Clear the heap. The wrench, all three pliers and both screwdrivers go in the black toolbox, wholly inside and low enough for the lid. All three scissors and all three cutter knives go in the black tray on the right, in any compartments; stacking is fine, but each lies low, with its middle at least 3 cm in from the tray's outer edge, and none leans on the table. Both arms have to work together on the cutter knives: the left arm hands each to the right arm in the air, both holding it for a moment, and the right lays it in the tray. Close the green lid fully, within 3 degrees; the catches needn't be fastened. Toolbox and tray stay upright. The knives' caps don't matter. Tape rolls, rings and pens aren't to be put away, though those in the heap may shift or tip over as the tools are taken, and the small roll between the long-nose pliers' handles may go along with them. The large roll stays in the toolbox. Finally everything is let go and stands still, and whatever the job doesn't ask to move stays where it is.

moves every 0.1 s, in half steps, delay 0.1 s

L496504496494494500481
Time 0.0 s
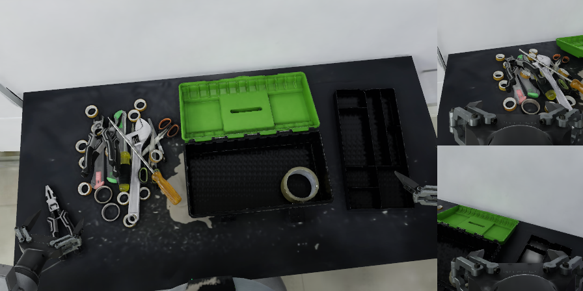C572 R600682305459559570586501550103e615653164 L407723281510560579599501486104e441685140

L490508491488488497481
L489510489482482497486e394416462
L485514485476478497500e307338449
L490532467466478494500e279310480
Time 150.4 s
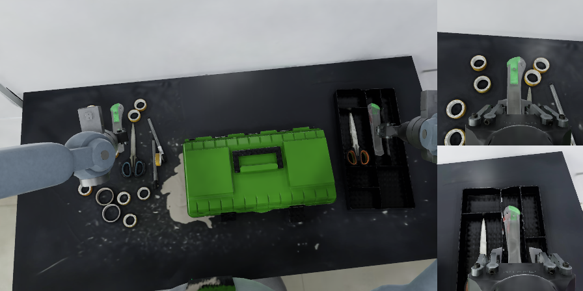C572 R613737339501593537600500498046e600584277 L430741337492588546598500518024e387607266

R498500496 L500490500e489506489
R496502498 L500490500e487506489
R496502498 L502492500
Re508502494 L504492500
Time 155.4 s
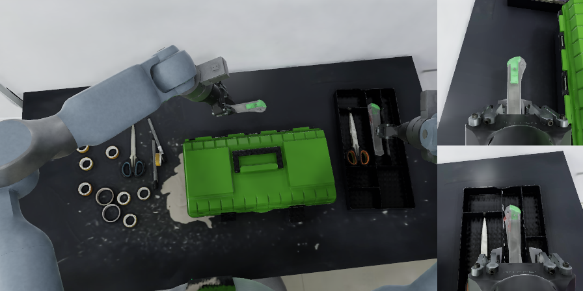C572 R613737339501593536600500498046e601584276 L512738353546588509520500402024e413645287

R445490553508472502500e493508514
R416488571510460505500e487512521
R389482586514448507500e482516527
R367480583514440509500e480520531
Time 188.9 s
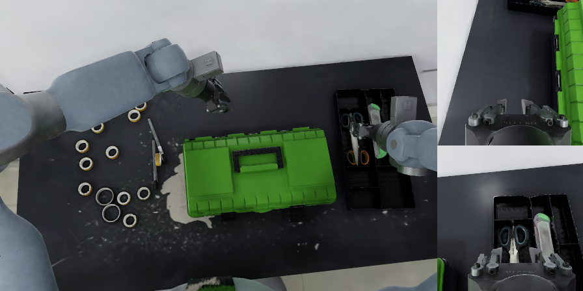C572 R597736342501589546600500499046e607587273 L509731353546588509520499402027e417620290

hold
hold
hold
hold
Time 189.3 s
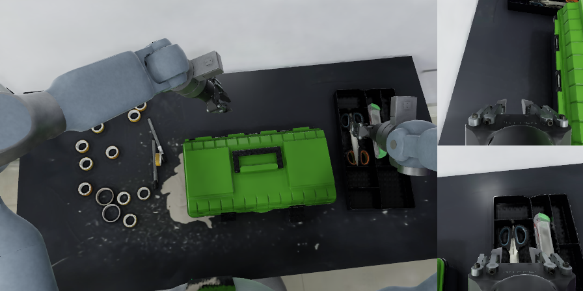C572 R597736342501589546600500499046e607587273 L509731353546588509520499402027e417620290

hold
hold
hold
hold
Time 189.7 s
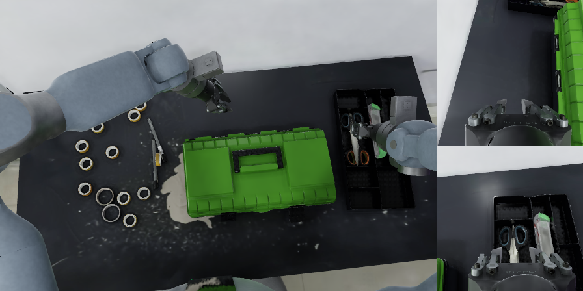C572 R597736342501589546600500499046e607587273 L509731353546588509520499402027e417620290

done
